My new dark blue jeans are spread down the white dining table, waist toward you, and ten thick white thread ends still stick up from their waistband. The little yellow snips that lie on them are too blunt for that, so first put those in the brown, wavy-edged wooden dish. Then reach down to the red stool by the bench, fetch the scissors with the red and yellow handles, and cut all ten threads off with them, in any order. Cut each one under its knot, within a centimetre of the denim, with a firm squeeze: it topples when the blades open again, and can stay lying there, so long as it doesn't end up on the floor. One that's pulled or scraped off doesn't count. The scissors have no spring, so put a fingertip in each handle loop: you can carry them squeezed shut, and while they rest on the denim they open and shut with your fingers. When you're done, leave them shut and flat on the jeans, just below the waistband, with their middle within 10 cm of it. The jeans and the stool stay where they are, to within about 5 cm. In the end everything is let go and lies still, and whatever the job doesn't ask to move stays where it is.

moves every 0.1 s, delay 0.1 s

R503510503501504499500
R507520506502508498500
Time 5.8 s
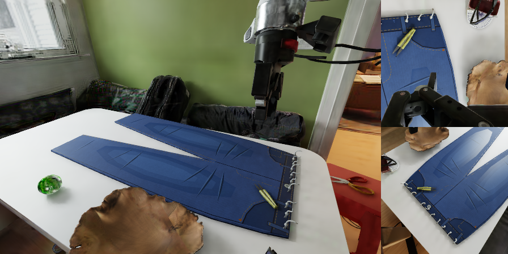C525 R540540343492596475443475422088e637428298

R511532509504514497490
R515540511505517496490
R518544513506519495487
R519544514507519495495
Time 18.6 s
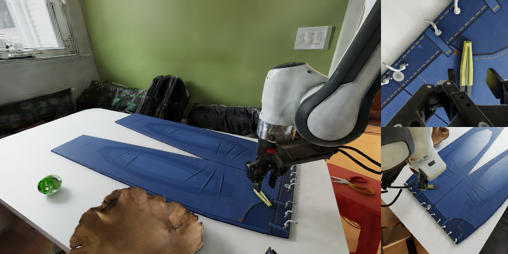C525 R554600356500600500404500473047e610442320

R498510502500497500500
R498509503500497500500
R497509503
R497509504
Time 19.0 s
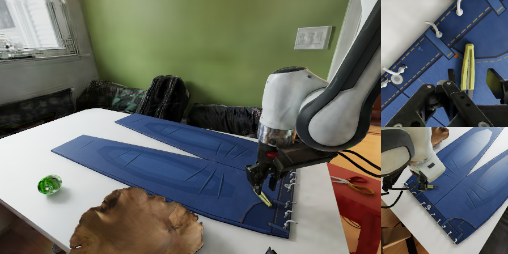C525 R554602356500600500404500472047e608444321

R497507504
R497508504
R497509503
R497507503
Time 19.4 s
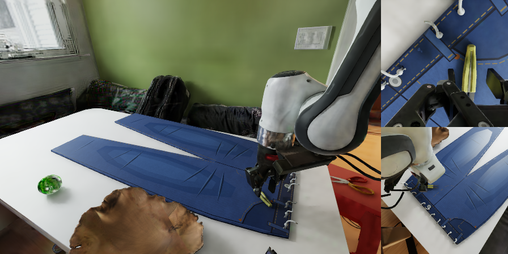C525 R554605356500600500404500472047e607445322

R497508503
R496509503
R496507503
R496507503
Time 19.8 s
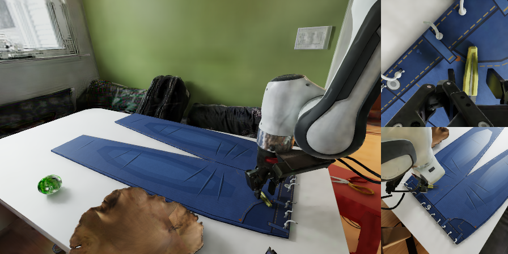C525 R554607356500600500404500472047e606446323

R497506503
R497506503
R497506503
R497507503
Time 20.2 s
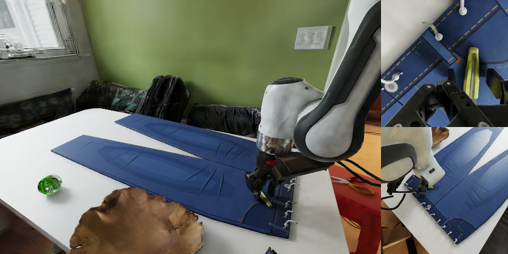C525 R554608356500600500404500472047e605447324

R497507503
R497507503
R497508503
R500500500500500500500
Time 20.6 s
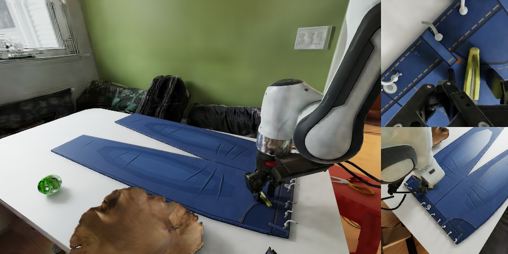C525 R554609356500600500404500471047e604448324

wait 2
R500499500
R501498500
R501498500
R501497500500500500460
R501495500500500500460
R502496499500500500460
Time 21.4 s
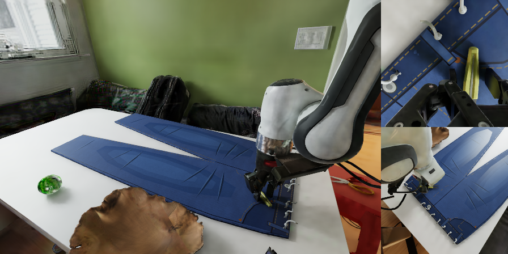C525 R553608356500600501404500471033e604448324

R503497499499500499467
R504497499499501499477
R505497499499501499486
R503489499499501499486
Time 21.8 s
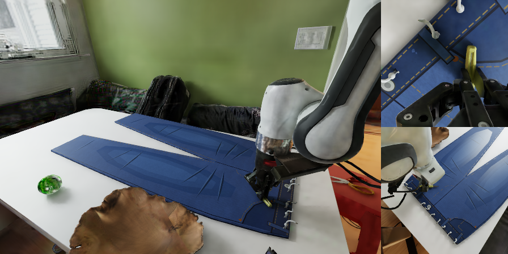C525 R553608357499600501404500471014e604447323

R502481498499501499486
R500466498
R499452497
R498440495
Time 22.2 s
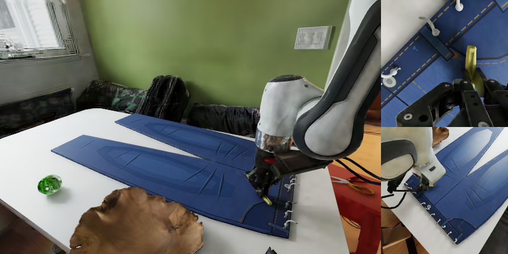C525 R553605357500600501404500471014e606446322

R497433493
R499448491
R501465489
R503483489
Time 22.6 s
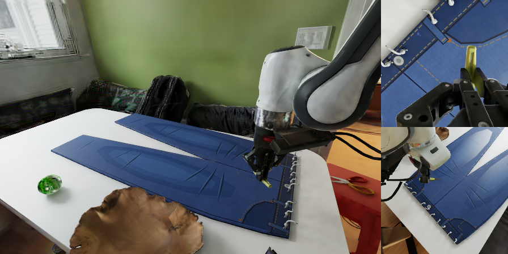C525 R551590358500600502404501471014e614438316

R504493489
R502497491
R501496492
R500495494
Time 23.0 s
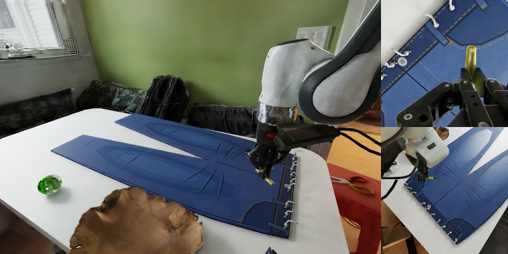C525 R552588357500600501404501472014e617437314

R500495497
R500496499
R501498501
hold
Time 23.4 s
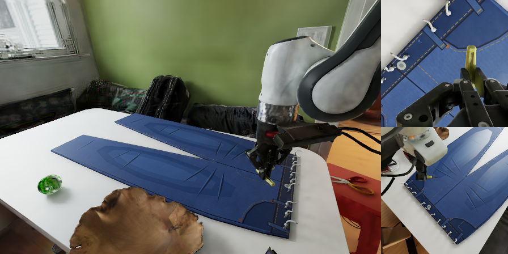C525 R551587355500600500404500473014e617436313

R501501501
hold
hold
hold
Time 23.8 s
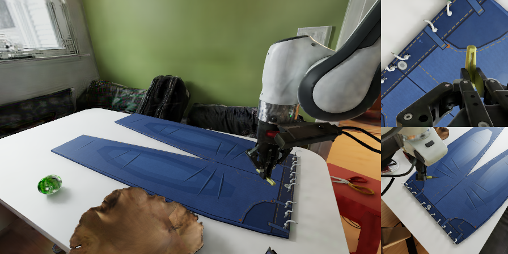C525 R552587355500600500404500472014e618436313

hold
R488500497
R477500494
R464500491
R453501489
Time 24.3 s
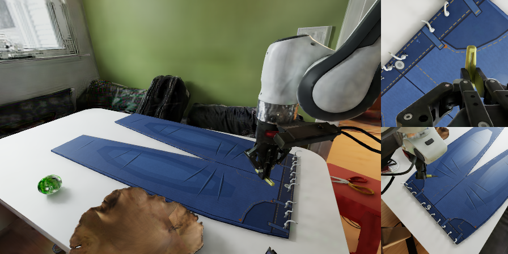C525 R549586354500600500405500470014e617436313

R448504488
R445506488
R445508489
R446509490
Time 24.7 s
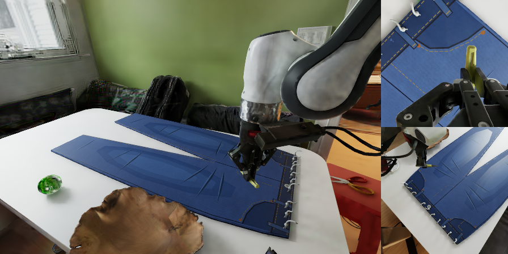C525 R535584350499600500405499470014e612439313

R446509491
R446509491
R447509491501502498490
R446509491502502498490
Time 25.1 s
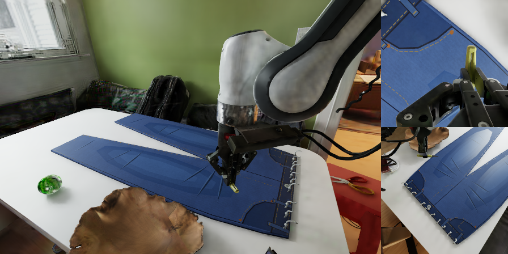C525 R523584346498600499405498470014e606442313

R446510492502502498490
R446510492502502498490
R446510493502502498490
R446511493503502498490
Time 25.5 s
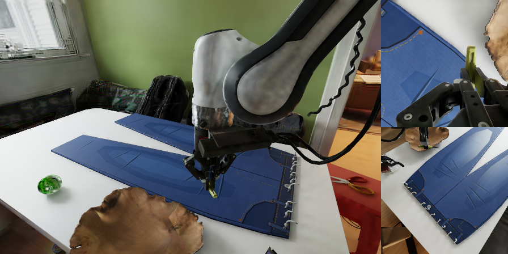C525 R509584342498600498405497470014e600447313

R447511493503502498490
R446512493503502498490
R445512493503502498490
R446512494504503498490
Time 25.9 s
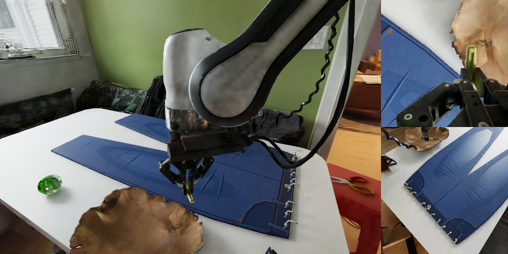C525 R495583338498600497405497470014e593453313

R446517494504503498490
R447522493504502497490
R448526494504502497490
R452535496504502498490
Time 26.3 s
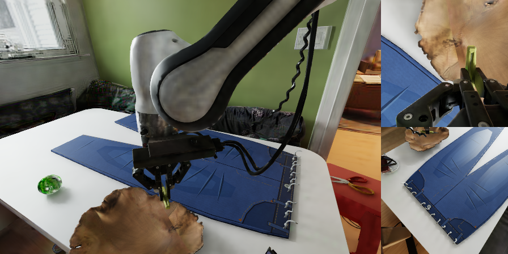C525 R480584333498600496405497469014e584463313

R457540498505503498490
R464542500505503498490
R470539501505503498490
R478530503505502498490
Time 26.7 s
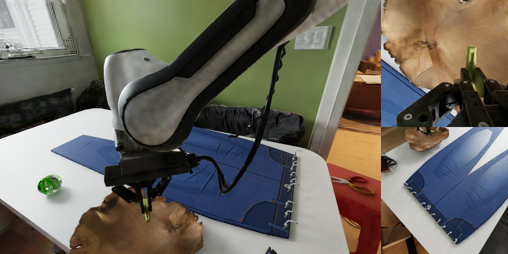C525 R470592331498600495405497470014e578473313

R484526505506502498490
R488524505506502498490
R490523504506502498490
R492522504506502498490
